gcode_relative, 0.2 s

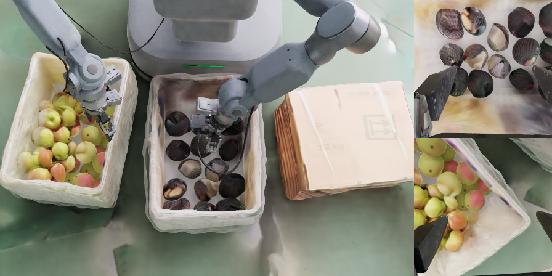R 366 -313 404, 20 -4 -98, 71 70 11, 94. L 377 10 357, 9 -26 -96, -100 0 -10, 78. Camera 933 -4 1924, -34 1 -94, -2 100 2

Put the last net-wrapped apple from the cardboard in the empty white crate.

T1 G91 G1 X0.0 Y0.0 Z0.0 A0.0 B0.0 C0.0 S93.3
T2 G91 G1 X-0.9 Y18.4 Z6.0 A1.4 B-0.7 C-0.3 S78.1
